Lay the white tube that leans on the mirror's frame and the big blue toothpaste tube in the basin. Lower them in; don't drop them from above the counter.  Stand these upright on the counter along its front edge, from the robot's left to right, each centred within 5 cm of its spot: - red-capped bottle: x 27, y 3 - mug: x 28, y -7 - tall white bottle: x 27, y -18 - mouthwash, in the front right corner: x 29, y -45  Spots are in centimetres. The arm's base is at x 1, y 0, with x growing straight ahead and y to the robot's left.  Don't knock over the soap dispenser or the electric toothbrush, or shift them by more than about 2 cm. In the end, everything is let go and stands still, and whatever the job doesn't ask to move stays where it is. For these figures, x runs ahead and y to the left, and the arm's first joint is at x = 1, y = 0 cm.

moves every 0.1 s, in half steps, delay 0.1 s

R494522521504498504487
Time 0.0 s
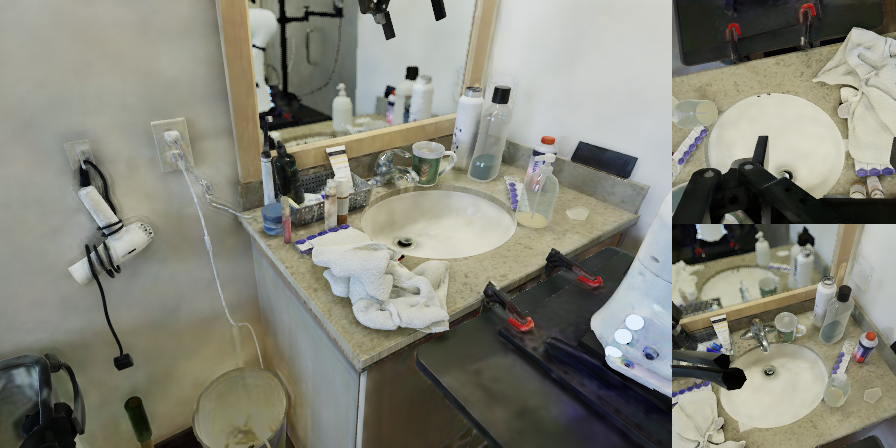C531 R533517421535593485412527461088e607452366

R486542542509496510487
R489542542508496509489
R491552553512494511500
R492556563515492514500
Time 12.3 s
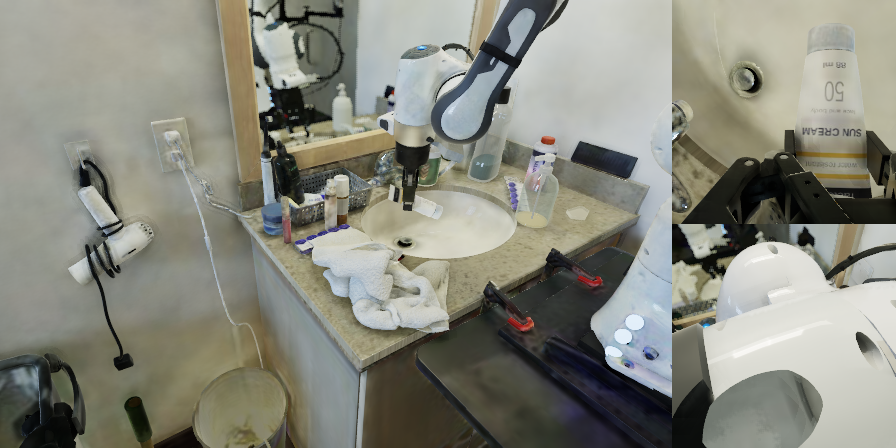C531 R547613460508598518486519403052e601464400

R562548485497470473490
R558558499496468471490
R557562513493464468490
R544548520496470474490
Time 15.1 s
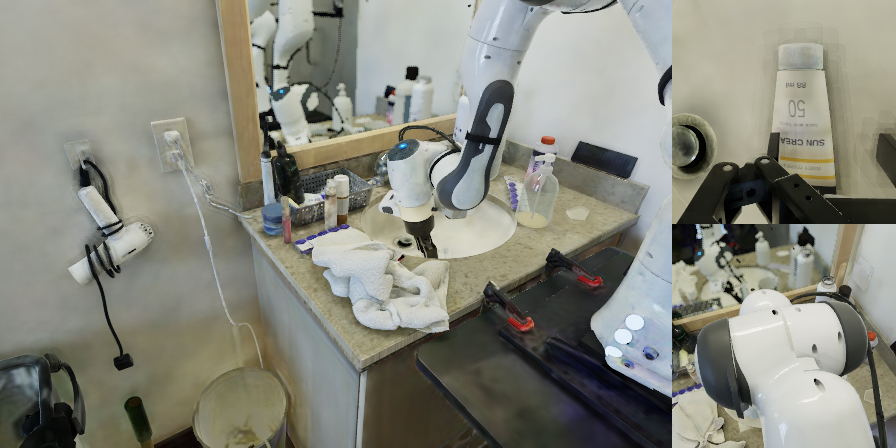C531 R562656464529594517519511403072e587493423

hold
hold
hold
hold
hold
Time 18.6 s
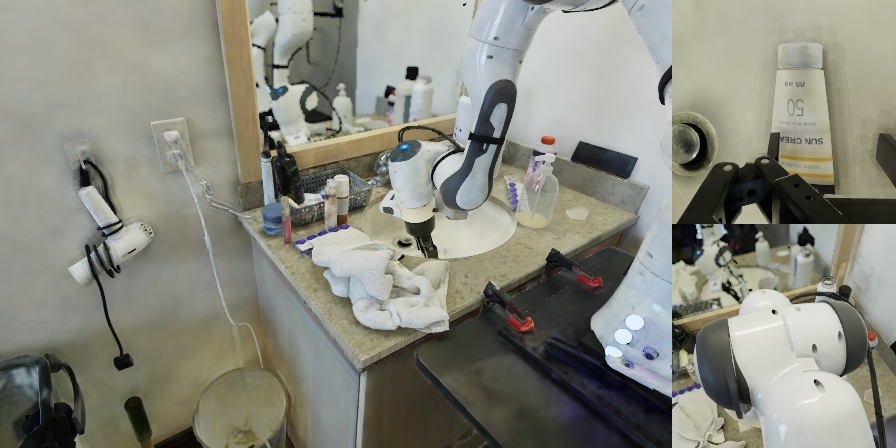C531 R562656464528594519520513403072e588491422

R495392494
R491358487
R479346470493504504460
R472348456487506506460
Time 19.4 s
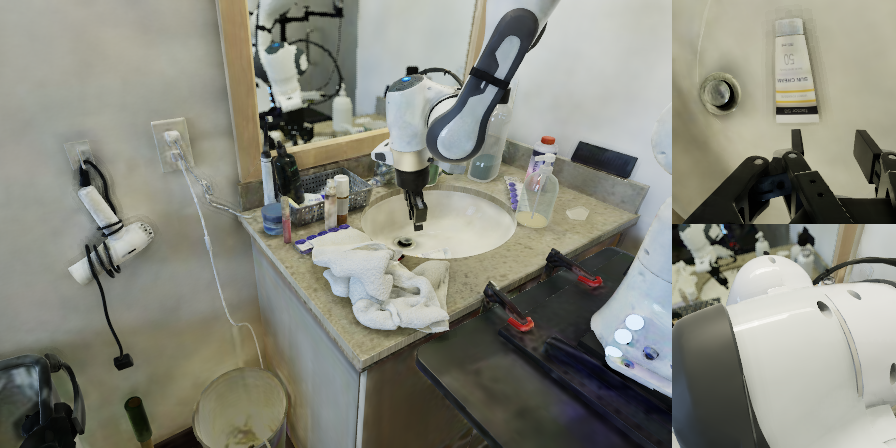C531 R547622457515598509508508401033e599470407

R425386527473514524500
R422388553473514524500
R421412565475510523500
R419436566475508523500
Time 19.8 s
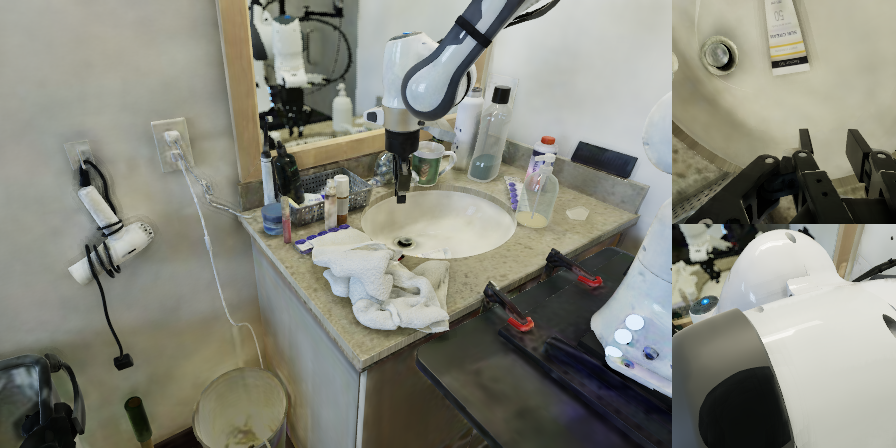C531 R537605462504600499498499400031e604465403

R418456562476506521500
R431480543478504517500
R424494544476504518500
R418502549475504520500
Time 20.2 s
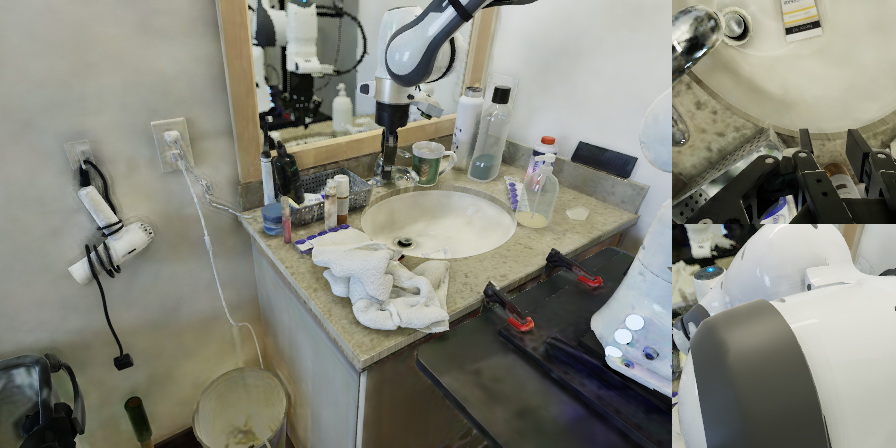C531 R529598471496600494493494400031e605468407

R407502558475506523500
R422504548478502520500
R422514545478502520500
R421522538478502520500
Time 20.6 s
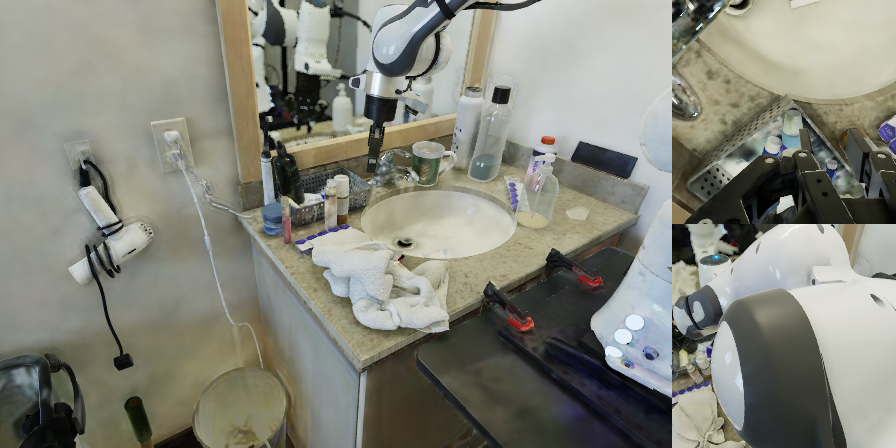C531 R521598478489599489489488401031e604474414

R421524535478504520500
R426524531479502519500
R435522523481500517500
R445522514484498512500
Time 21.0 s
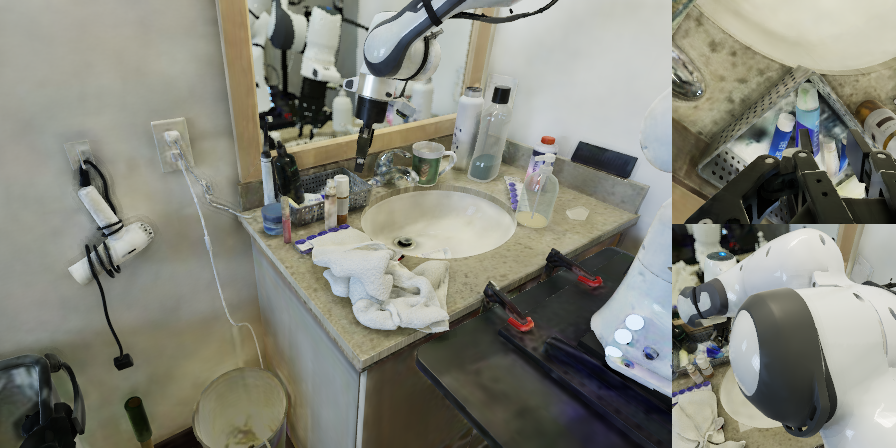C531 R514601483482597485486482402031e603481420

R457524506485496510500
R463522501488496508500
R469522498490496506500
R472520498490496506500
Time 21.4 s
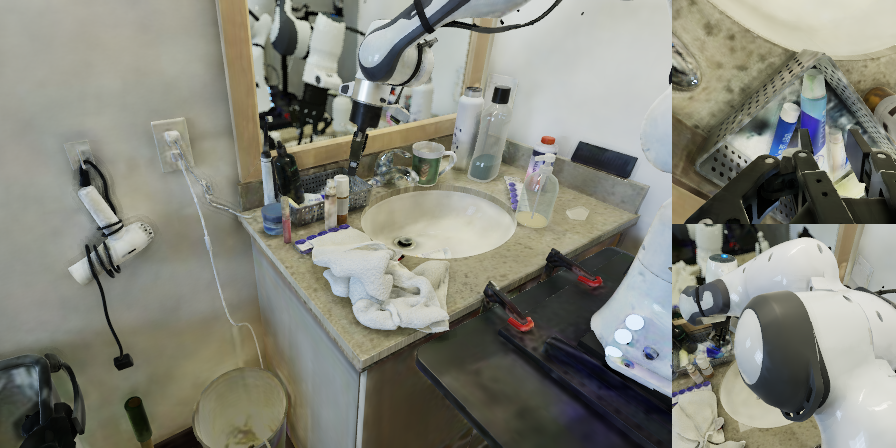C531 R511604483480596483486480403031e601485423

R473520500491496505500
R472522501491496505500
R476518503493496504500
R477514504494496505500
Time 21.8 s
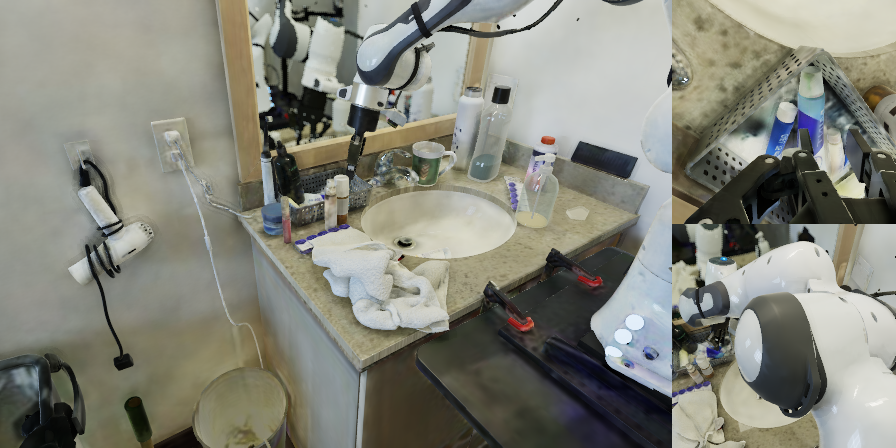C531 R509606483479596482487479403031e601486424

R481510506494496505500
R485508508496496504500
R485508508496496504500
R485508508496496504500
R485508508496496504500
R485508508496496504500
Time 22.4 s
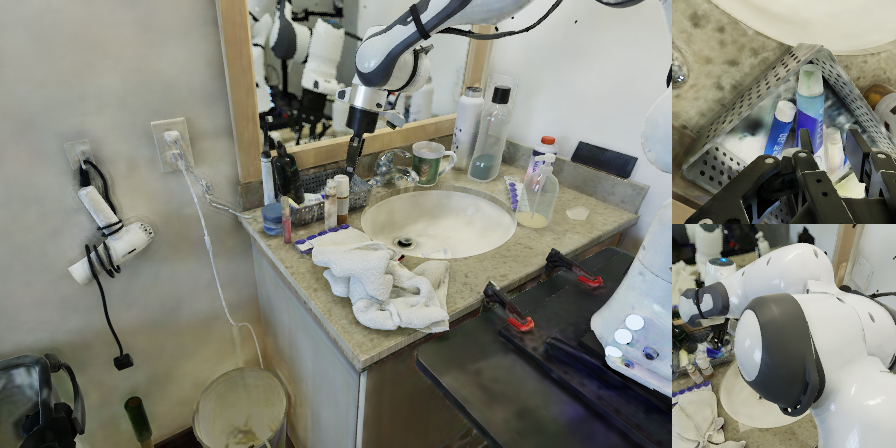C531 R508606483479596481487478403031e600487424

R487508506494496502500
R490506501494498502500
R494502500
hold
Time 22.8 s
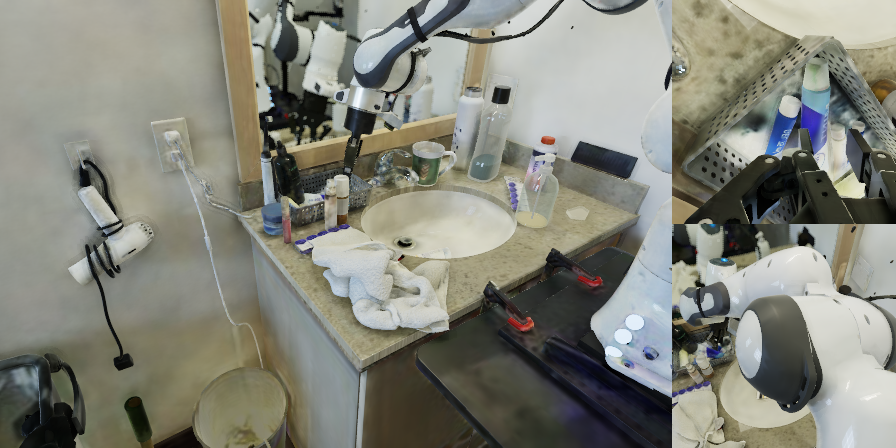C531 R507608484478596480488477403031e600489425

R499496496
R499496496
R500496497
hold
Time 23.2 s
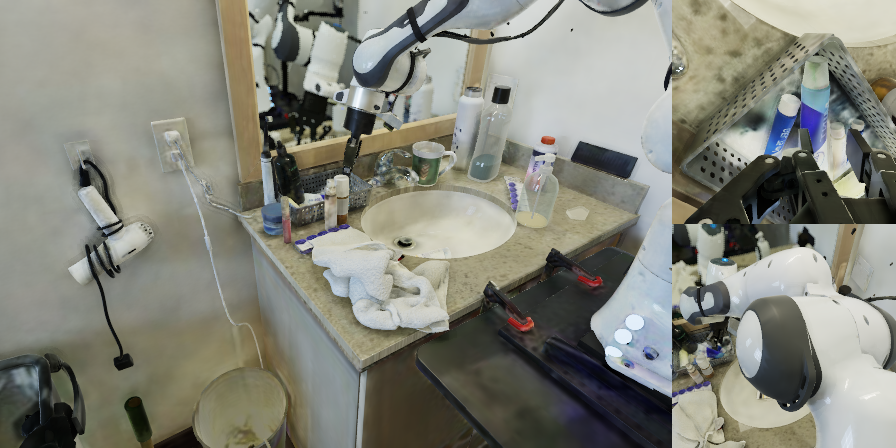C531 R507607484478595479489476404031e600490426

hold
hold
hold
R500506497
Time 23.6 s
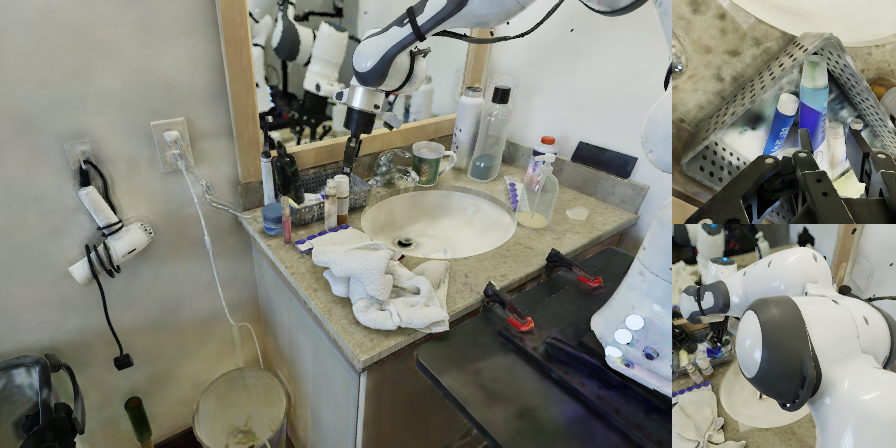C531 R507607483478595479489476404031e600490426

R499512496
R499514496
R496518496500502500500
R496520496
R495518497501504501500
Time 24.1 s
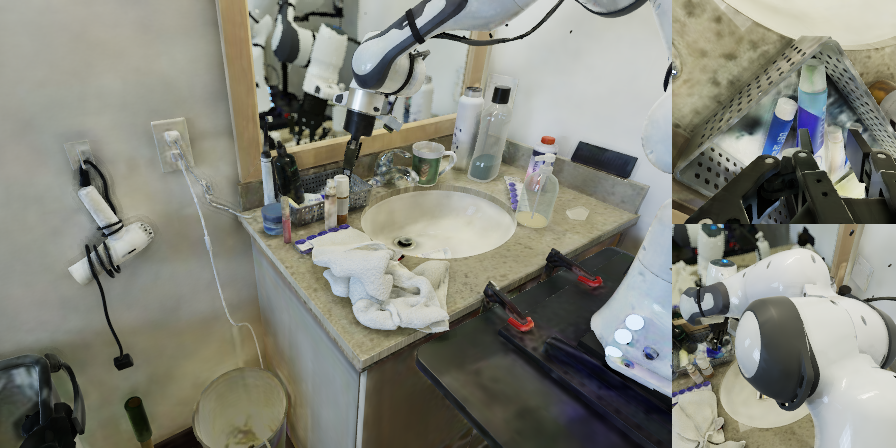C531 R507609482478595478489475404031e599490426

R493518498501506501500
R492520499504506502500
R491518502504506502500
R489520502504506502500
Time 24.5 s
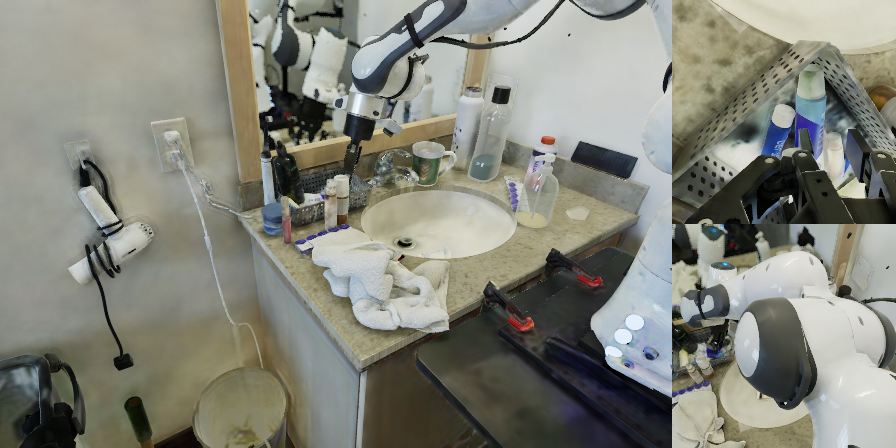C531 R507611481479595477489474404031e599491426

R489522502504506502500
R489520502504508502500
R489520502504508502500
R487520503504508502500
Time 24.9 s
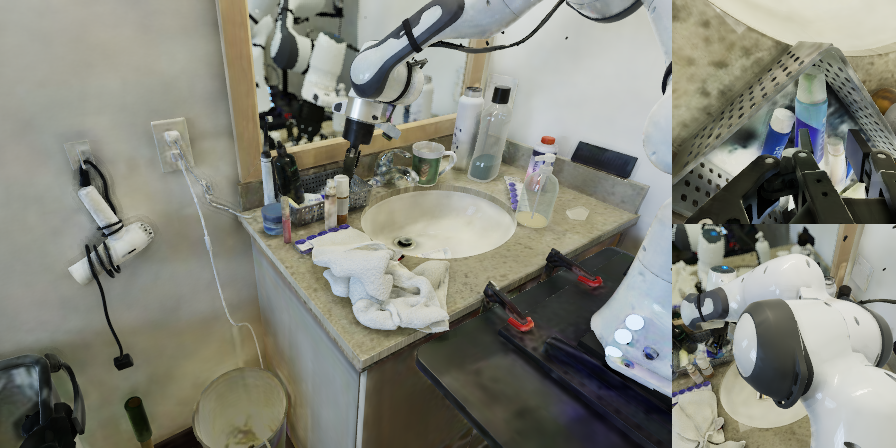C531 R506614481479595477489474404031e598492427

R488518505504508502500
R488520505504508502500
R487522503504508502500
R488520505504506502500
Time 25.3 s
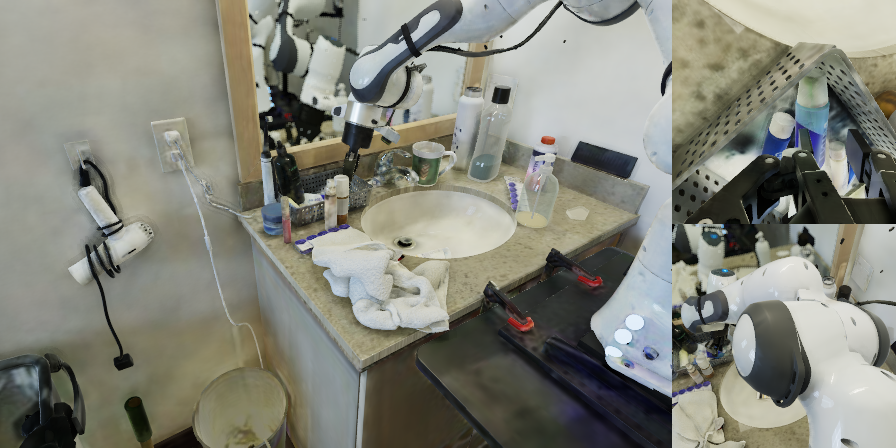C531 R506616480479595477489474404031e597494427

R487520503504506502500
R487522506504506502500
R487520506507506502500
R487522506507506502500
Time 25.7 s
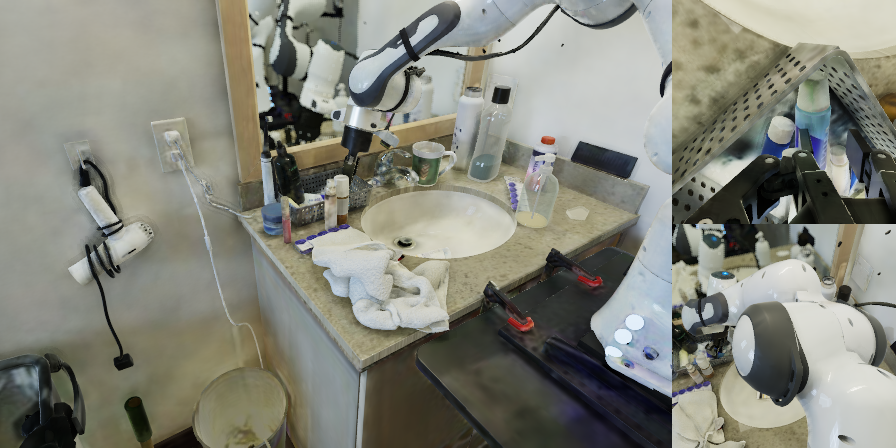C531 R505618480478595477489474404031e597495428

R487526503506506500500
R489526499504506502500
R489528499504506502500
R489530499504506502500
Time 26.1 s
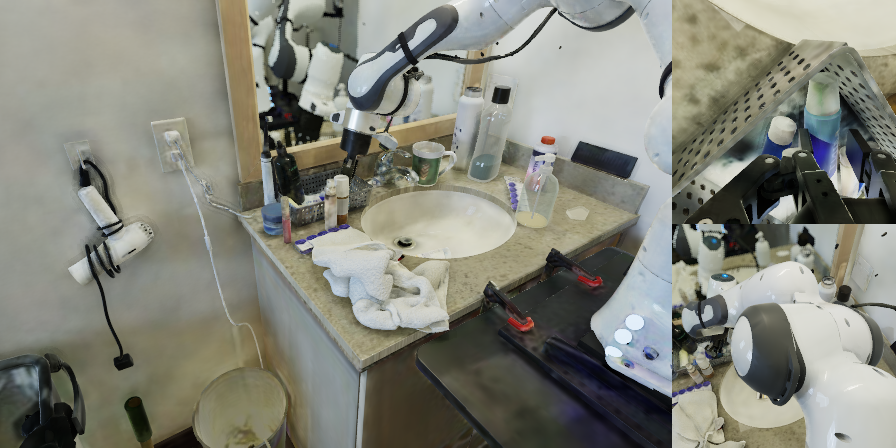C531 R504620479478595477489474404031e596496428

R490528501504506499500
R491520502504506499500
R491512505506506500500
R491508508506506500500
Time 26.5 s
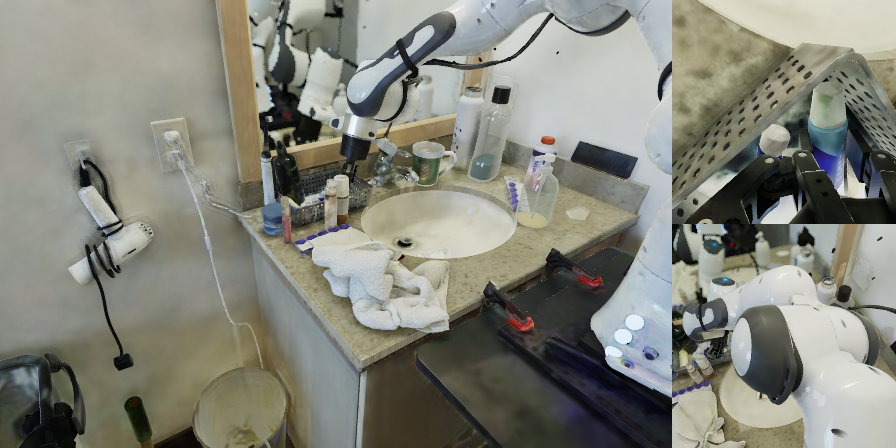C531 R504623479478595476488473404031e596497429

R492506509506506500500
R492506509506506500469
R494506511506506500469
R494506511506506500471
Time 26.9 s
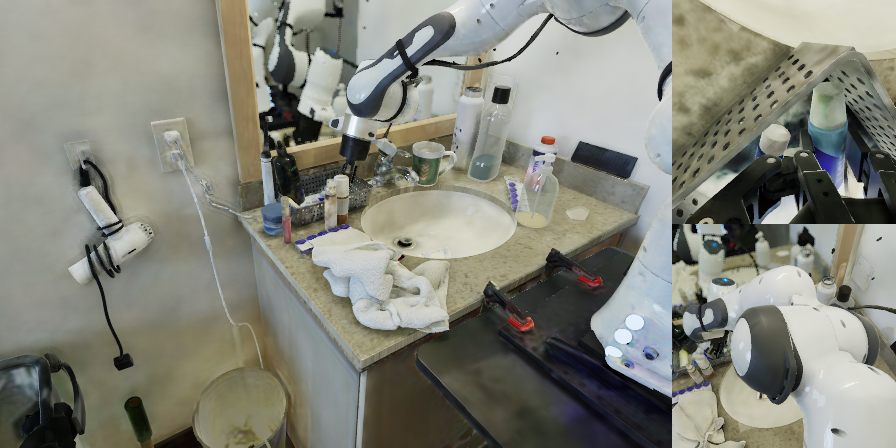C531 R504623479478595476488473404023e595497429

R494506511506506500477
R495508510506506500478
R494508508506506500478
R495508507506504500478
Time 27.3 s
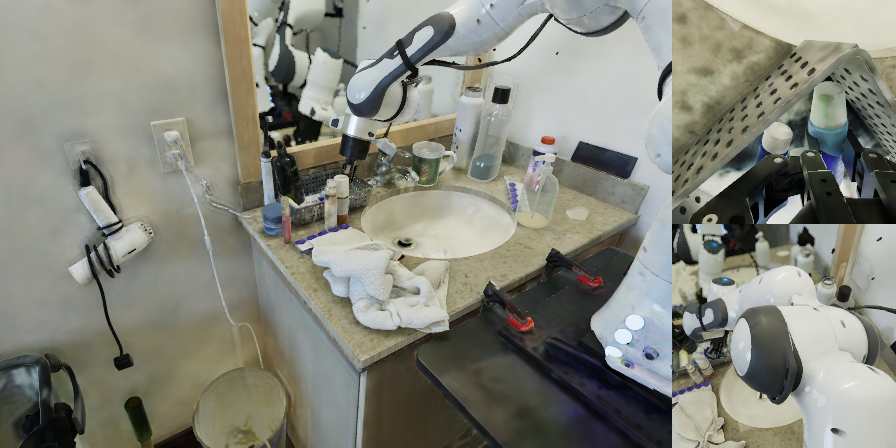C531 R504623479477595477488474404022e595497429

R495508507504504499490
R495508507504504499490
R495506507504504499490
R497506505504504499490
R497506505504504499490
R497506505504504499490
R497506505504504499490
R497506505504504499490
R497506505
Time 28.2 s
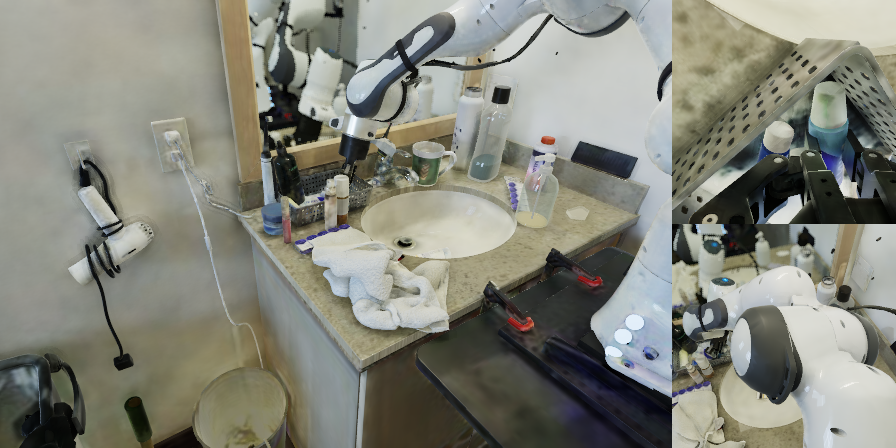C531 R503623480477595478487474404022e595498429

R498508504
R501508501
R501508501
R503506500
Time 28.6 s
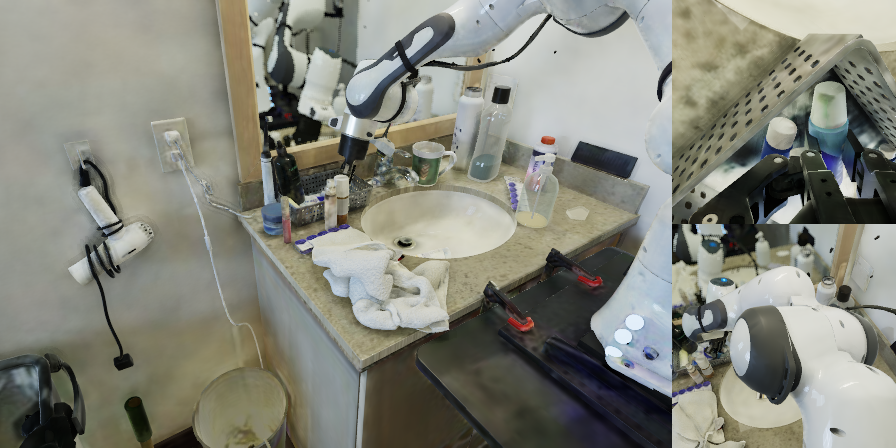C531 R503623480477595479486475404022e596497429

R503506500
R503506500
R503506500
R503506500
R510478505
R518448511
R530412513
R542380514
R558358502
R570352486
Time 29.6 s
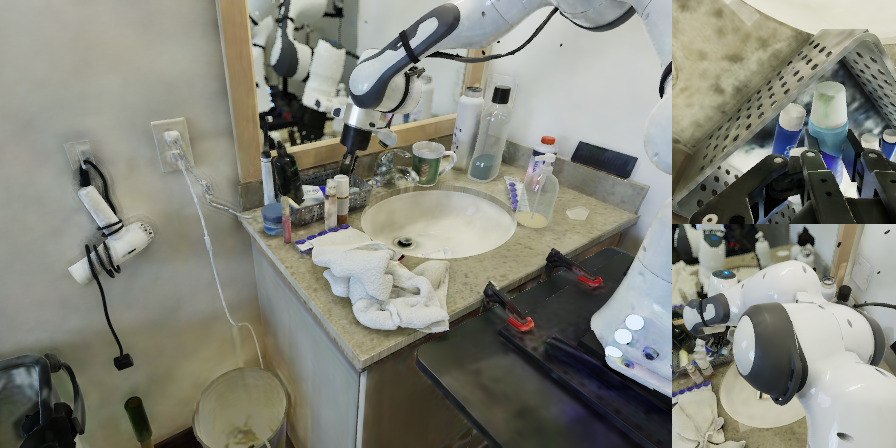C531 R505613486476595482485478404022e599492427

R590356463500492497490
R605362444502488496490
R589400437502488496490
R602412425502488496490
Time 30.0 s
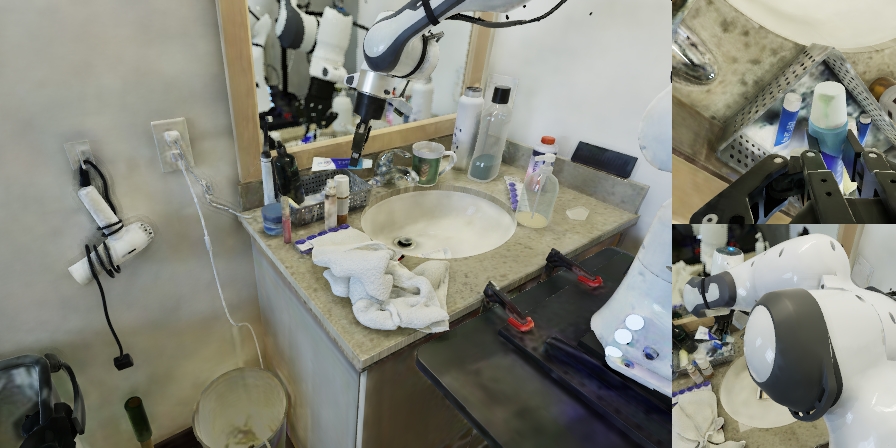C531 R515595487477596485485481403022e606481420

R614420415502488496490
R622438411502488496490
R626452413504488496490
R621468417507488496490
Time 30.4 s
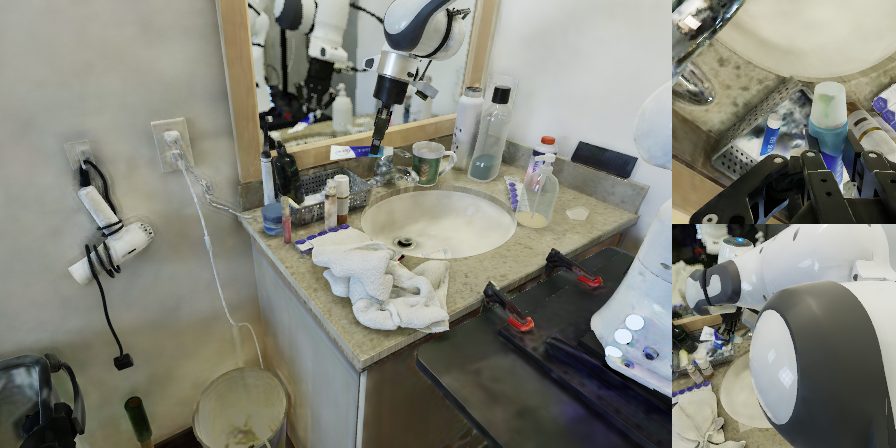C531 R528587480479597485488482402022e612469410

R610496419509488498490
R602520423510490496490
R598538424509490498490
R572528439506492498490
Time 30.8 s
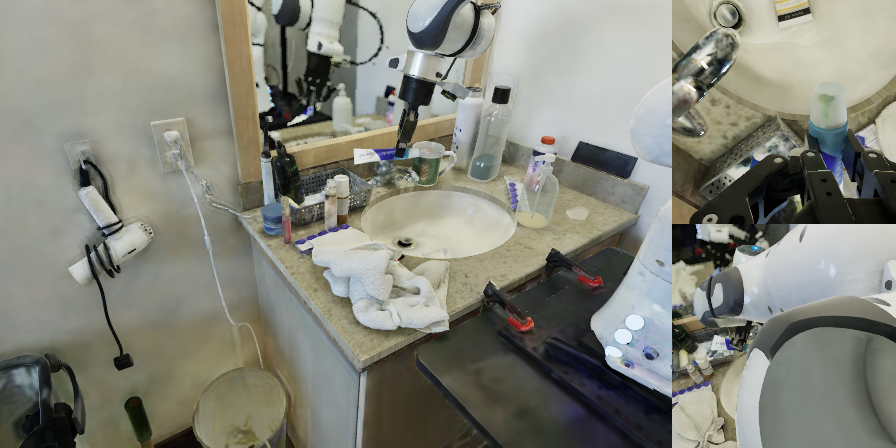C531 R541589472480597488492486401022e615462401

R566534444506492498490
R563542450507492499490
R567552449507492499490
R557540455507492499490
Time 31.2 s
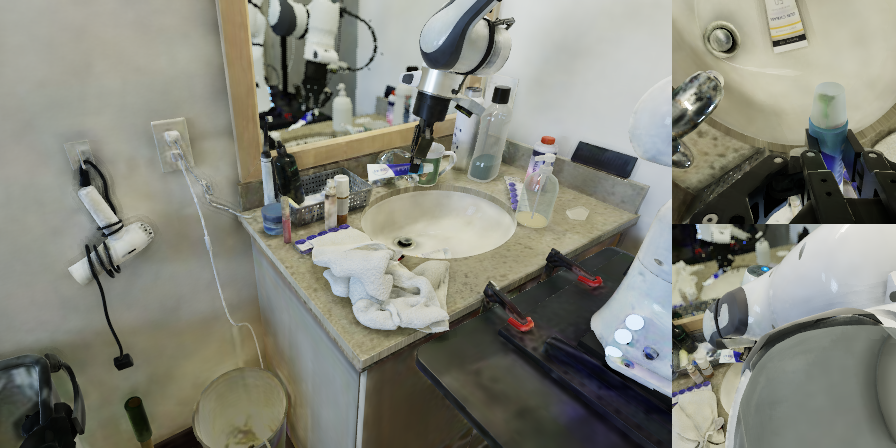C531 R548596467481598490494488401022e615461398

R559546458506492498490
R561552460507492496490
R566564460509492498490
R556550467507492496490
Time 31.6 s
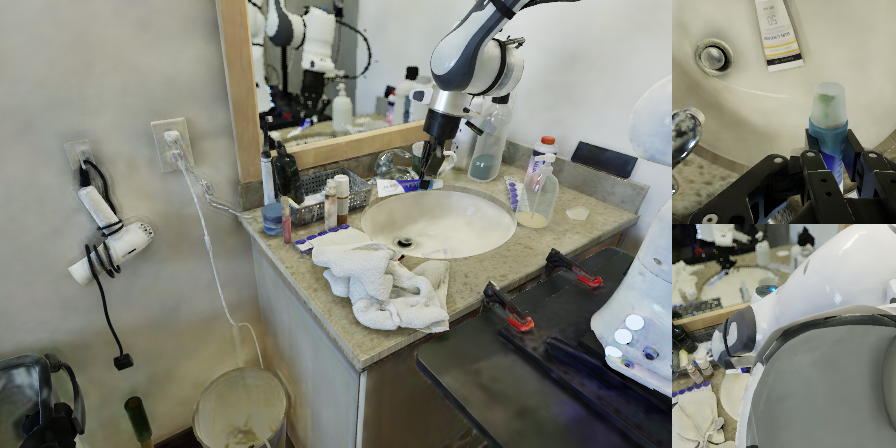C531 R554604463482598492494491401022e616461399

R550560466506490498490
R544566469506490498490
R546580467507490499490
R534562470504492499490
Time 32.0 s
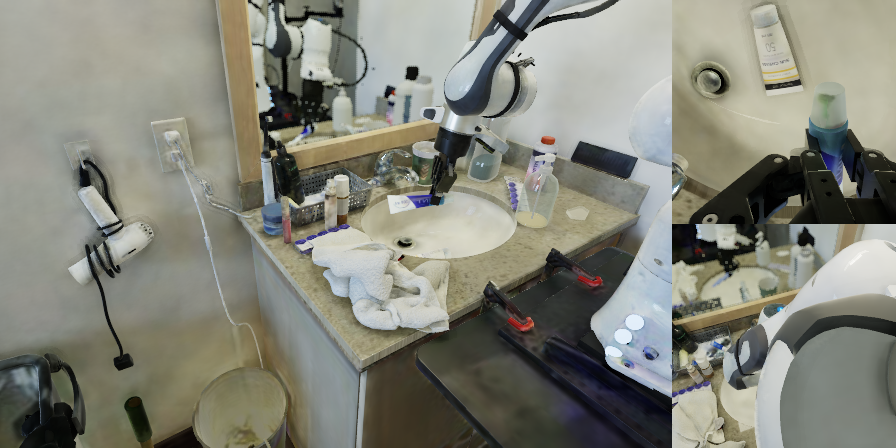C531 R561613460483598495498495400022e617463402

R530568471504494499490
R526574475504494499490
R525578477506494498490
R520588477
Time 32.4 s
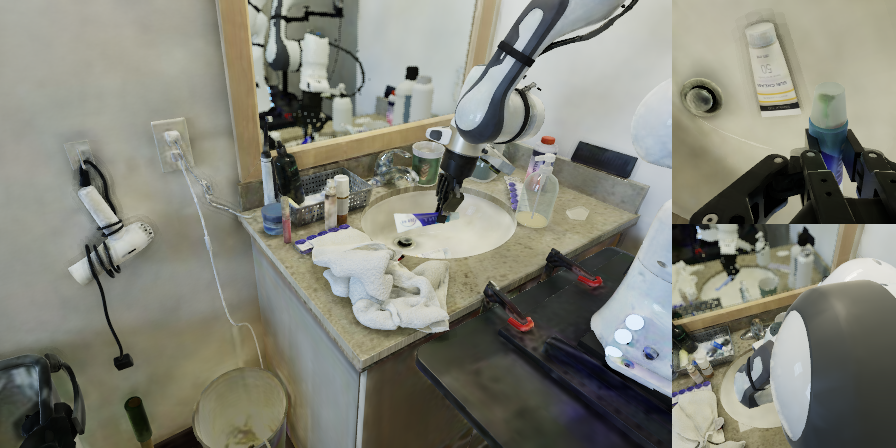C531 R565624457484599497501498400022e616468409

R515594481
R511582485
R505580493
R503572500
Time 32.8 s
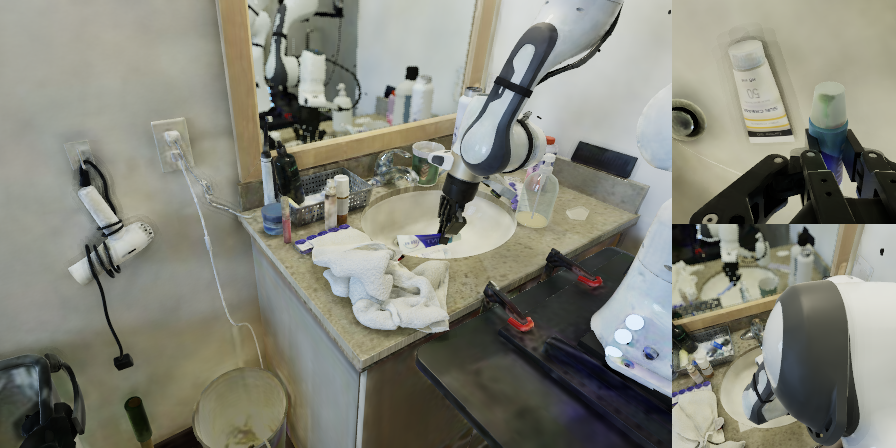C531 R567637454484599498502498400022e612476417

R501564504
R501554504
R501540504
R501532504
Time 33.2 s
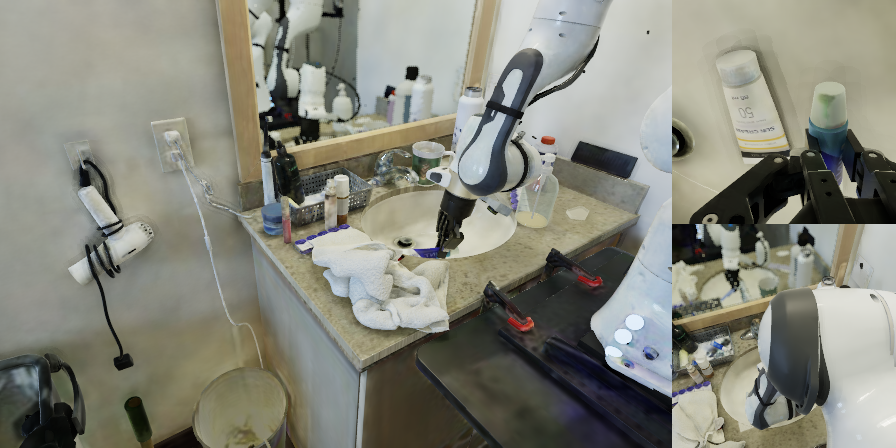C531 R567646454484599497502498400022e609483423

R503524503
R503520503
R501518501
R501518501
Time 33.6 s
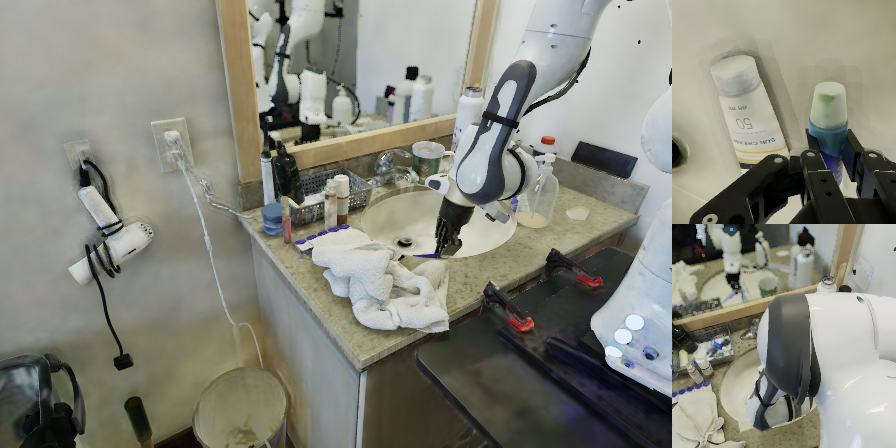C531 R567650454484599498502498400022e607486425

R503518500
R503520495
R503518492499500499520
R504516489497500500520
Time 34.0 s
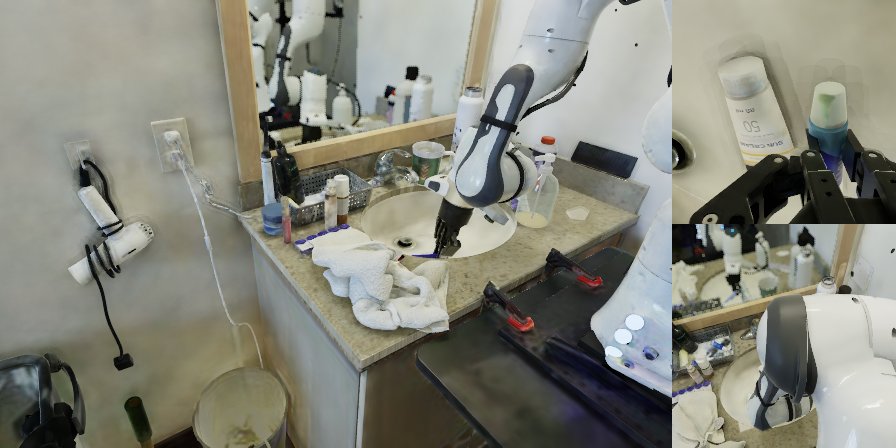C531 R567651456484599499502500400022e607488426

R504516486496500498520
R504512489497500500513
R503504495499500499505
hold
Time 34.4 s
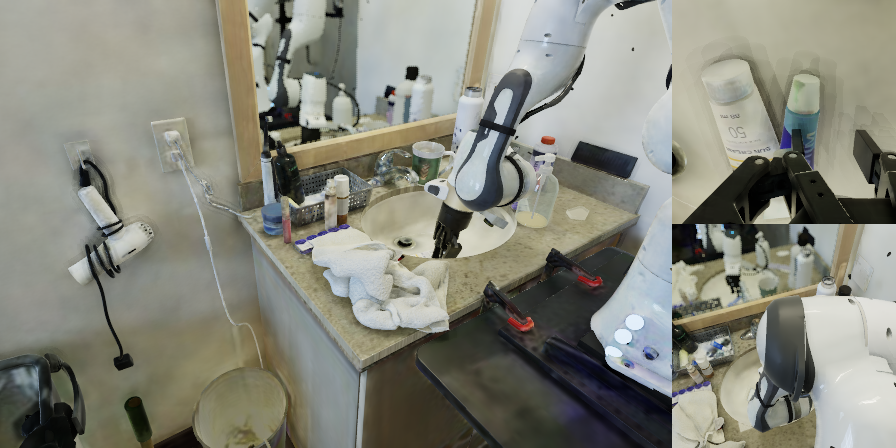C531 R566653454484599498502498400042e606489427

R503498500
R504496499
R504498499
R506498498
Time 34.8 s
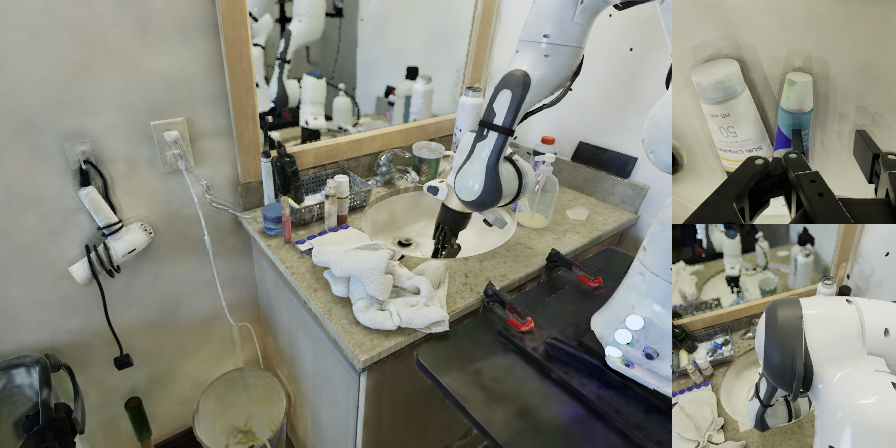C531 R566653455484599498502498400042e606489427

R506498498
R506498498
R506498498
R506498498
R506498498
R504496496
R503496497
R502496496
R502496496
R502496496
R502496496
R502496496
R502496496
R502496496
R502496496
R502496496
R502496496
R501496499
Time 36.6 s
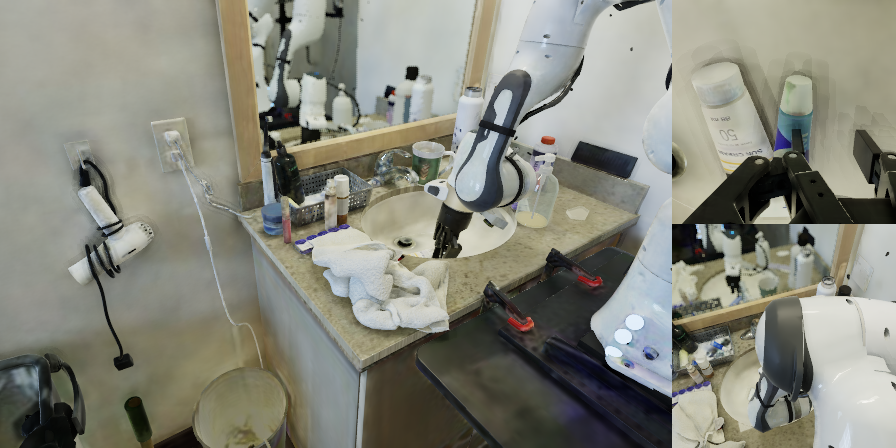C531 R567654455485599498502498400042e606489427

R501496499
R500496500
R500496500
R500496500
R500496500
R500496500
R500496500
R500496500
R501496499
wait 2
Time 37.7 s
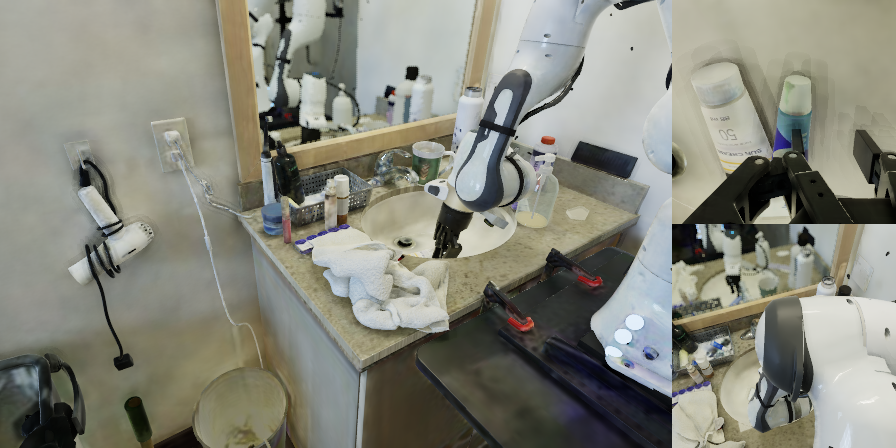C531 R567653454485599498502498400042e606489427

hold
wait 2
R501468501
R501436501
R503392503
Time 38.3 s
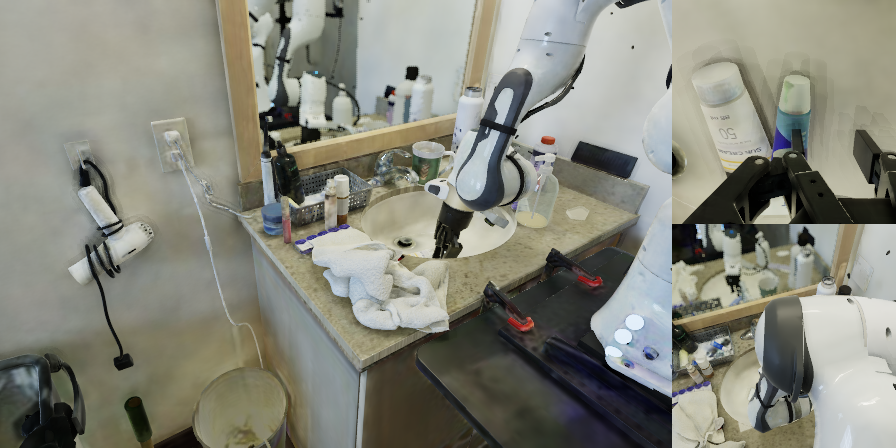C531 R567651455485599498502498400042e608485425

R505360506
R516340512500504500530
R527334519500508500530
R539342529500518500528
